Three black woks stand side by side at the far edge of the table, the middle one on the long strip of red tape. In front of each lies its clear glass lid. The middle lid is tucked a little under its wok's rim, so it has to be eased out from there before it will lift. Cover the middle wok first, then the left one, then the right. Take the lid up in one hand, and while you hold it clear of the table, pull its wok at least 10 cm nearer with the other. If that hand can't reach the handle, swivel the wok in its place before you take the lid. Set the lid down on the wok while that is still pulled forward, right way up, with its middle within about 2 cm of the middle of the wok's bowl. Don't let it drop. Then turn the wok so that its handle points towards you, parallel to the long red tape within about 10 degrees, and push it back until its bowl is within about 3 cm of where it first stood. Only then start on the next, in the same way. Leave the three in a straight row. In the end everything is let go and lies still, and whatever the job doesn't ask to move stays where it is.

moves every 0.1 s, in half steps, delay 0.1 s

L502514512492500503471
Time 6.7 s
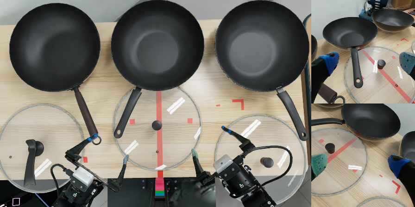C584 R528656241448542574574480564095e563629148 L467651237554520582583499445095e433628143

L505524526483500504471
R486512503497498501472 L505530536476498508483
R472526506494494500472e520504525 L505534541470498512500
R458540509489490496484e523512541 L508532540468498511500
R451550509484486492500 L507528537470498512500
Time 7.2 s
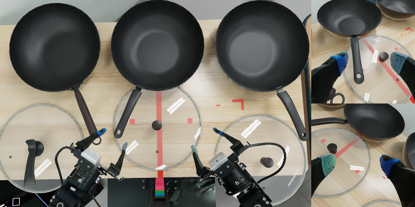C584 R525660242446544572572481566068e564630151 L468659243551540576585492447067e432633150

R446550511481486493500 L506526535470498512500
R447548514481484493500 L506526535468498511500
R445548513481482493500 L505526536468498511500
R447548514481482493500e498524566 L507526537468498511500
R446548511481484495500e496520569 L508528535468498511500
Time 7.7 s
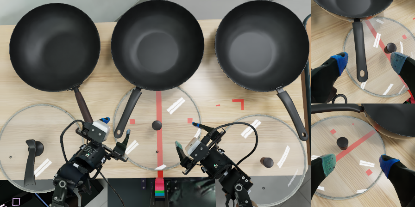C584 R512672244441558556562488578068e563637163 L469668251543567561587487453067e431639167

R451548511481484493500 L508526533468498509500
R471532508488490493500 L506514524481498505500
R471524508491492496500 L506512522485498505500
R473526504491492496500 L507520520481500505500
R470526505491492496500e497502540 L506518524483500504500
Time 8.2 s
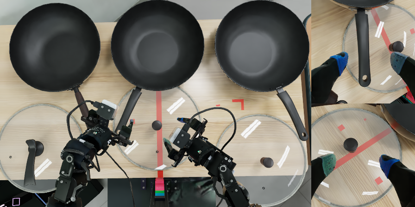C584 R503681246439567543553495585068e561641175 L470675257537581545589484458067e435642181

R477522504493494497500e504498538 L503514520488498504500
R492514503 L503508510492500503500
R493512502496498499500 L503506510493500502500e496492522
R490510505 L502506512493500502500e493490523
R487510506498498499500 L502506512492500503500
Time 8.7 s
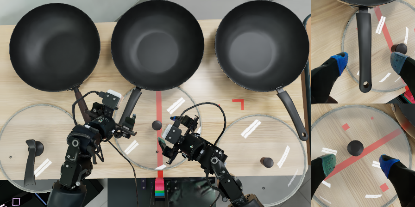C584 R499685247438570537549498587068e560641181 L471678260534586537590482460067e437641189

R484508502e501498520 L498508510494500504500
R486508503498498499500e504496523 L500508511495500502500
R488508504498496499500 L505508510493500502500
R491504505 L503502508
R494500504 L502498505
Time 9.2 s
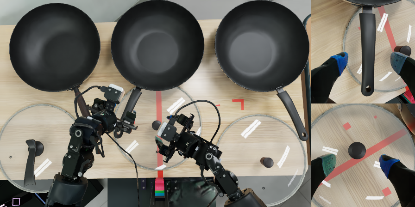C584 R497688247439572534548499588068e560641184 L471680263532589533591482462067e437640194

R492496503 Le490494503
R492494503 Le490494503
R493494502
R493494502 L497496501
R493496502 L497498501
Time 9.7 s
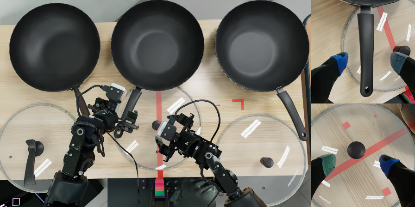C584 R497688247439572534548499588068e559641185 L471681263532589532590482461067e437640195

R496496500
hold
hold
hold
hold
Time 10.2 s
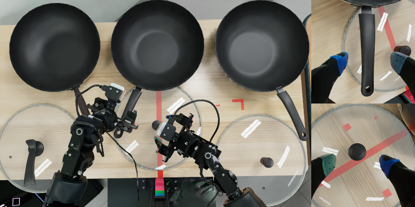C584 R496688247438571534547499588068e559641185 L471680263532589532590482461067e437640195

R494518504 L504518501
R486534508 L507534505
R484548507 L509550504
R484552507 L516554504
R491542505 L514542503
R495530502 L512528503
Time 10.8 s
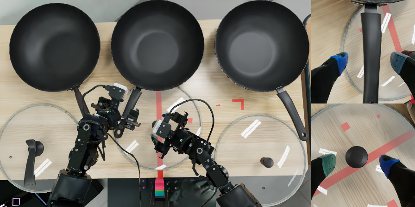C584 R493696249438570534547500588068e555643187 L472689264531589533591482462067e439640195

R499516502499500497460 L508512501500502500460
R499506502498500499460 L507506498500502500460
R499500502500500500460 L504502500500502500460
R501500503501502498466 L503502499500502500466
R503500503501502498467 L501502498500500500473
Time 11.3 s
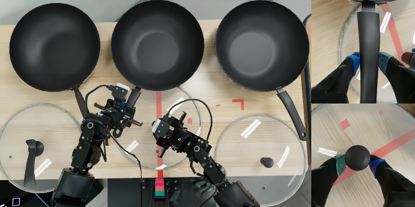C584 R492699249438571533547500588034e553643189 L473691265532589532590482461028e440641196

R503502503501502498467e506496507 L500502500500500500473
R504502501 L500502500500500500473
R507498498
R517496496498498499490
R524492492
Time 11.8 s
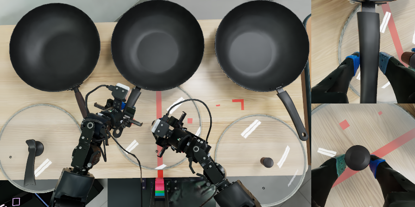C584 R493699249438571533547500588034e554642189 L473691265532589532590482461028e440641196

R527488496497502501490
R528482494495502502490
R530476495494500504490
R532468495491500505490
R535464499491500507490
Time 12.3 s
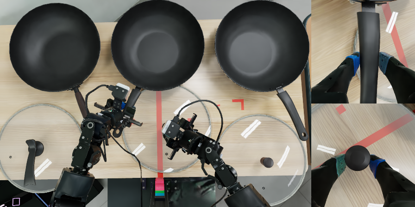C584 R502698247441575529547503588034e561640187 L473691265532589532590482461028e440641196

R537454499486500508490e548468510
R539446498484502507490e552462516
R533436493487500506490
R526430489491498507490
R509420482500498511490
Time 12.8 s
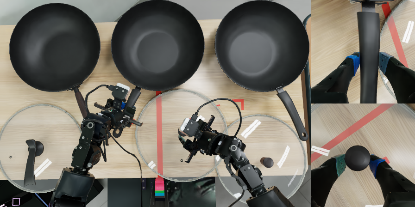C584 R516691243443580518550516585034e571633187 L473691265532589532590482461028e440641196

R499422474506498511490
R495448481505498509490
R492456482512498507490e531466486
R492454486519500507490e533460483
R490450483522498511490
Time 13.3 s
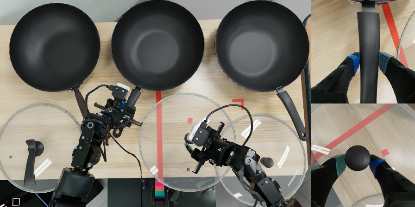C584 R519680238443579521549512586034e579625182 L473691265532589532590482461028e440641196

R484456485517498511490
R481462495512498513490
R481464503513500511490
R485464505513500511490
R484462502513500511490
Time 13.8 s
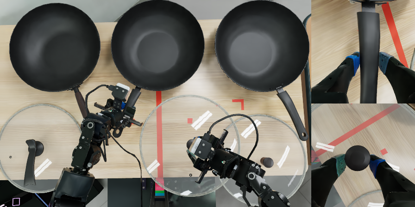C584 R520676234442577527548505588034e583619179 L473691265532589532590482461028e440641196

R484464502511500511490
R483464500513500511490
R484462502513500511490
R483468504509500510490
R483474506506500511490
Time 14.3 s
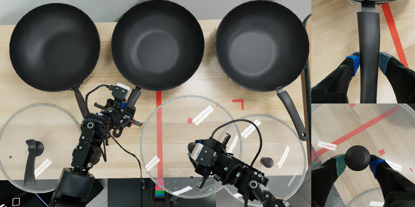C584 R520673232442576531547500588034e585616177 L473691265532589532590482461028e440641196

R484476509506500511490
R484478509506500511490
R482476508506500511490
R482478508506500511490
R487482506503500508490
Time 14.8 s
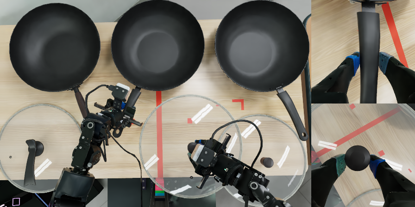C584 R520671232441574532547500588034e586615177 L473691265532589532590482461028e440641196

R494490504
R497494503
R499496504
R499496504
R499498504
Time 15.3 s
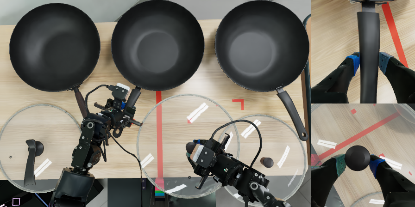C584 R518670233439572533547500588034e586615177 L473691265532589532590482461028e440641196

hold
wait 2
R503500510 L501500492500504500490
R505500519500502500490 L502500484500506500490
R512502541498508499490 L501500460500508500490
R519504557497512497490 L503502437498512499490
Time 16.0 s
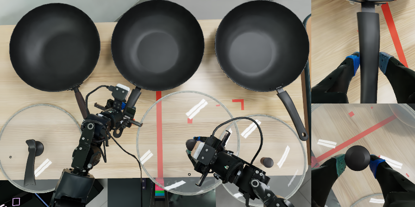C584 R519669236438571534548500588034e585616178 L473691264532588533590482460028e440641194

R524504570498516495490 L500502423496510500490
R523504572498516495490 L502502419496508500490
R515504572495518496490 L503502415496506500490
R507504569495518496490 L503502415496506500490
R493504566495518496490 L504502420496504500490
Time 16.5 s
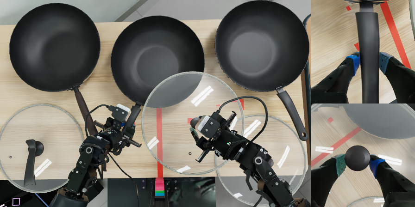C584 R522669253445573541559500580034e580624185 L473692248533588533589483457028e434642182

R487504566495518496490 L504502424
R479504565495516496490 L504502441
R474502561495516496490 L502502456496504500490
R467502558495514496490 L502500473496504500490
R464502554495512496490 L501502481496504500490
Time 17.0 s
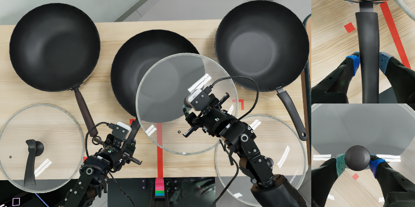C584 R516669269452574547571501571034e570631197 L474692237533588533589483457028e431640172

R459502550495508496490 L501502487496504500490
R457504550496506494490 L501502487496504500490
R454504546 L501502487496504500490
R455502543 L501502487496504500490
R472500528 L501502487496504500490
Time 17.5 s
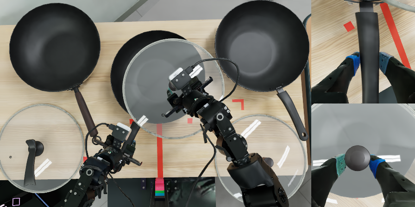C584 R505670281456575548575502566034e557632208 L474692236533588533589483457028e431640171

R477500525 L502502490
R479502526 L503502493
R473498526 L502502494
R474492522 L502502494
R483492515 L504500495
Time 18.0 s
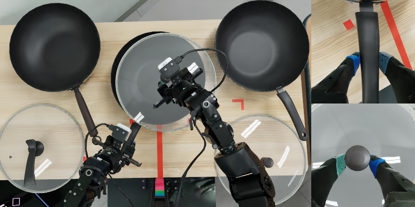C584 R499671287457577548576502565034e550631214 L473691236533589532588483457028e431640171

R489494513 L503500497
R489496513 L503502497
R484494513 L503500497
R482492514 L503500497
R483492515
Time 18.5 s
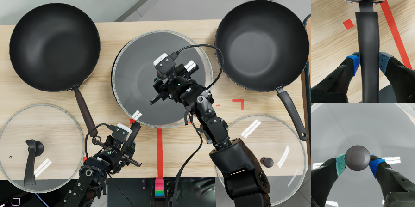C584 R497671289457577548576502565034e546630216 L473691235533589531588483456028e431640171

R486492514
R489492511
R493492506
R494494504
R497494503
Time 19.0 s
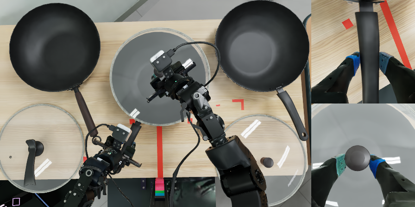C584 R495671291457577548576502565034e544629218 L474692235533589531588482456028e431640171

R497494503
R495492502
R497494503
R497494503
hold
hold
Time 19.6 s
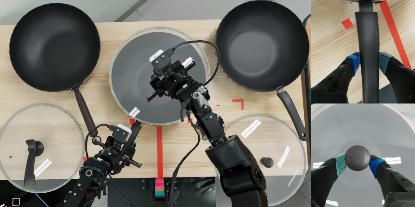C584 R494670292457576548575501566034e544628218 L474692235534589531588482456028e431640171

hold
hold
R501514498
R501524498
R499534497
R498540495
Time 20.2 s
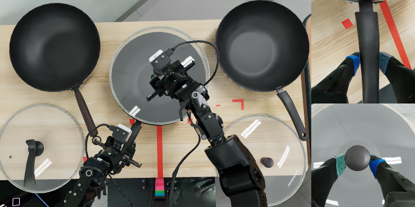C584 R494672292457576549575500566034e543628218 L474692235534589531588482456028e431640171

R498536493
R500530494
R501516496499500502520
R502512494497500501520
R503512493496500499517
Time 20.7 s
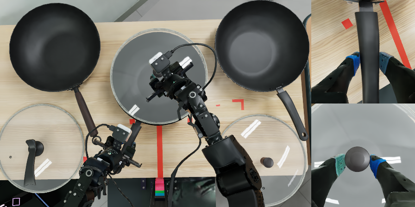C584 R493675293455574550575501566043e542629218 L474692235534589531588482456028e431640171

R514534480490502494500
R515538478488502493500
R517538479488500493500
R516532481490500494500
R513516484493502495514
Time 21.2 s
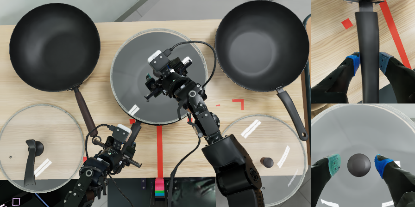C584 R492674293454573550574501567053e542628219 L474692235534589531588482456028e431640171

R509498488495502496514
R509476493499500497508 L509500499500494500490
R511464494 L517502496500488500490
R519462490 L532504489499474502490
R523466485498504499500 L547502489502464501490
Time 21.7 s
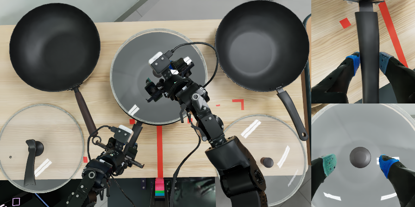C584 R494670291455575549574501567066e545629217 L476692234532589532590482461028e433641170

R529472481 L558502489501460498490
R531474480500506500500 L559502491501460498490
R536480480500506500500 L562500494500462500490
R537482478500506500500 L564502495500466500490
R537486476500508500500 L552490499502474501490e578508483
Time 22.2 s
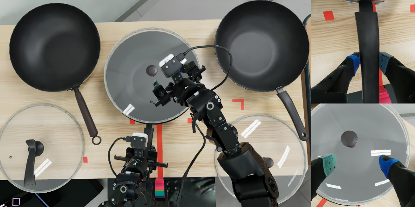C584 R501663287457574551577501563066e552630213 L490692231520589541598482491028e447645165

R536486475500508500500 L540478501504480500490e568502480
R535490471501508498500 L520472508505488498490
R537490472501508498500 L505464519509492499490
R536494469498508499500 L498470542509494499490
R534494468500508500500 L498476559509494499490e525506529
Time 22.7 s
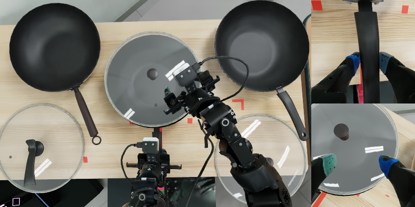C584 R509659281461573556582500557066e560632207 L497690228516590540599483500028e458646163

R533496466500508500500 L494480581513494499490e527506541
R532498463500508500500 L489476594517492500490
R532498463500508500500 L485474604518490503490
R530500462500508500500 L482474607518490503490
R529500464501510498500 L479474608518490503490
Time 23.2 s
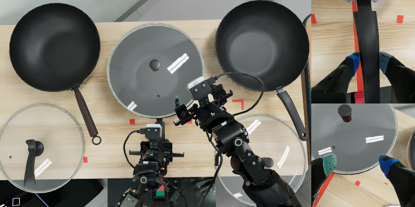C584 R517658274465572559586500551066e567632198 L500690238519591537598481498028e462648172

R527500463501508498500 L479474608518490503490
R525500463502508501500 L481474604518488503490e498494570
R527500463502508501500 L480472600518488503490e494490569
R525498465502508501500 L480472584517490505490
R525498465504508501500 L478472571517490505490
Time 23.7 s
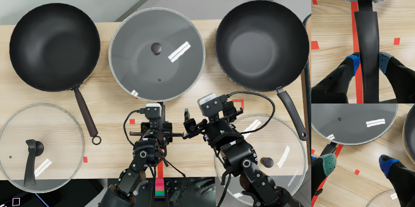C584 R524658264470573562590500544066e573631189 L500691252519591537598480499028e463647185

R523498464504506501500 L479480554517490505490
R522500466502506501500 L480482546516490504490
R514498480 L481480542516490504490e489496517
R510498485 L481486538514490503490e486496518
R512498485504502501500 L480490535514492503490
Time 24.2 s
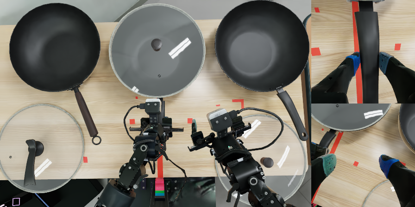C584 R529659257473572564592500540066e578627181 L500691255519591537598480499028e462646188

R512498485 L480492535511492504490
R510498487502502501500 L481492533511492504490
R507496494 L479492531511492504490
R507498494503502499500 L481496527509492506490
R507498492 L482500525509492506490
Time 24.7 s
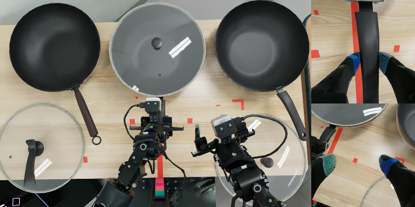C584 R531659253473572564592500538066e580625177 L500691256520590538598479499028e461646189

R509498488502502501500 L480502524509492506490
R507496494 L479502522507492505490
L479500522507492505490
R501496503 L479500520507492505490e490498509
R501498503 L479500520506492507490e490498509
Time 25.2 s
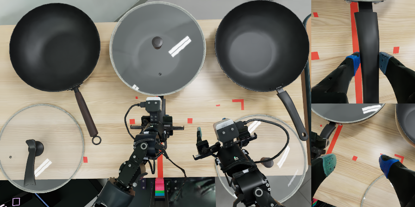C584 R532659252474572565593500537066e581623175 L500691256520590540598479499028e462646189

R501498503 L475500520506492507490
L476500518506492507490
L476500518506492507490
L475500520506492507490
L475500520506492507490
L475500520506492507490
L476500518506492507490
L476500518506492507490
L475500520506492507490
L475500520506492507490
L475500520506492507518
L476500518506492507518
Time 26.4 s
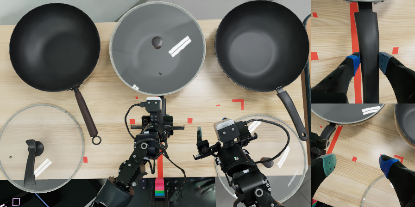C584 R532658252474571566593499537066e581623175 L501691257520590540598479499029e461646190

L476498518504492506516
L487494512504494501500
L492494510
L493496506
L494498504
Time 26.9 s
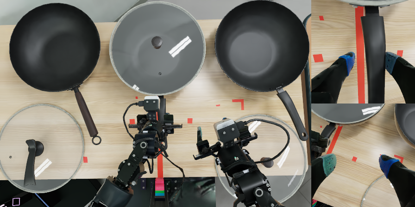C584 R532658252474571566593499537066e581623175 L498692258517589542598481500045e460646190

L491480501500498500520
L490462498500498500520
L474454501503498499512
L461456502501498498500
L440470504500492500500
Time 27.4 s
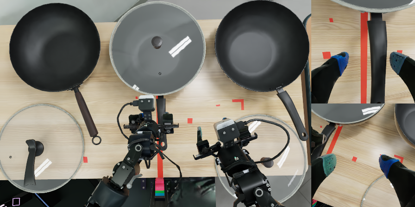C584 R532658252474571566593499537066e581623175 L493686258515589542598482503065e457646190

L438480506499490497500
L436490505497488497500
L437496503497488497500e484502485
L437498501497488497500e489502485
L437500503495486496500
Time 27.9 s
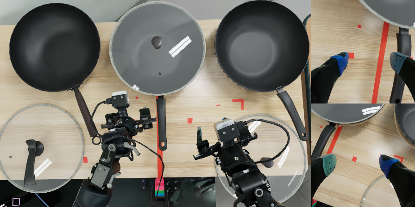C584 R532658252474571566593499537066e581623175 L476682261511590543597481514065e450645189

L434500504497486497500
L436502505497486497500
L436502505495486496500
L436504505495486496500
L433502506497486497500e491498501
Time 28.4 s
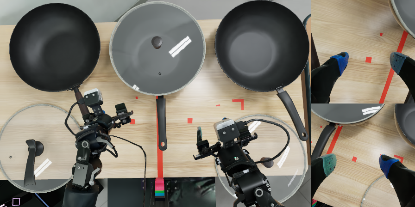C584 R532658252474571566593499537066e581623175 L459682262507590542594480528065e445645188

L435502507497486497500e492496503
L438502506495486496500
L439502506497488497500
L464500505499494497500
L471502502499496497500
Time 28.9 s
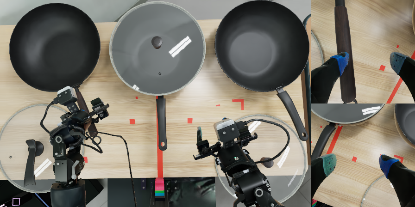C584 R532658252474571566593499537066e581623175 L442682264502591541589480541065e442643189

L473502504499496497500
L465502506499494497500
L476500506
L488500502
L493500502498500499500
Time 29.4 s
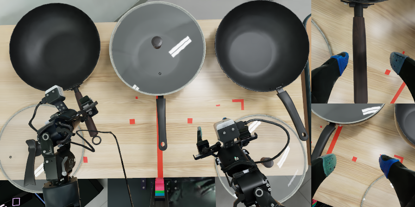C584 R532658252474571566593499537066e581623175 L435682265501592540587479545065e439642190

L493500502
L488500502501500498500
L488500502
L490502503499500497500e484492502
L490502503e482492502
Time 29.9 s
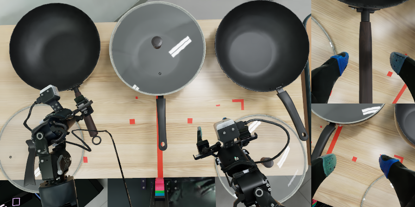C584 R532658252474571566593499537066e581623175 L431682265501592540586479546065e438642191

L495500502
L504502500
L509502499
L509502499
L509502499
L508502501
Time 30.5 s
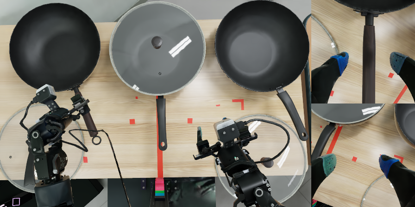C584 R532658252474571566593499537066e581623175 L429682265501592539586479547065e436640191

L504502500
hold
hold
hold
L502518505
L501534509
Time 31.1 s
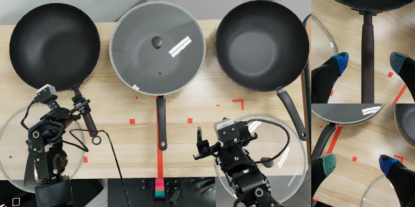C584 R532658252474571566593499537066e581623175 L429683266501592540586479546065e436641191

L502548512
L507552516
L506540511
L506528507
L505512504501500498460
